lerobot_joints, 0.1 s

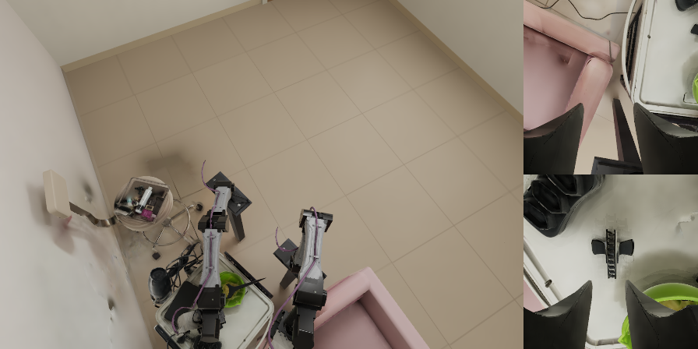R joints 46 141 134 -65 15 64, 381 148 84, 39 3 -92, -31 -94 -16, 32. L joints 35 64 71 -59 16 17, 236 350 245, 64 11 -76, 20 -98 3, 48. Camera 246 259 1342, -30 -30 -91, -71 70 0
{"right_j1.pos": 46.2, "right_j2.pos": 141.1, "right_j3.pos": 134.1, "right_j4.pos": -65.3, "right_j5.pos": 14.8, "right_j6.pos": 63.9, "right_grip.pos": 37, "left_j1.pos": 34.9, "left_j2.pos": 64.4, "left_j3.pos": 71.1, "left_j4.pos": -58.9, "left_j5.pos": 15.7, "left_j6.pos": 17.1, "left_grip.pos": 55}

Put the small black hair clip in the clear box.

{"right_j1.pos": 46.1, "right_j2.pos": 142.4, "right_j3.pos": 132.3, "right_j4.pos": -62.2, "right_j5.pos": 14.6, "right_j6.pos": 63.5, "right_grip.pos": 37, "left_j1.pos": 34.9, "left_j2.pos": 64.4, "left_j3.pos": 71.1, "left_j4.pos": -58.9, "left_j5.pos": 15.7, "left_j6.pos": 17.1, "left_grip.pos": 56}
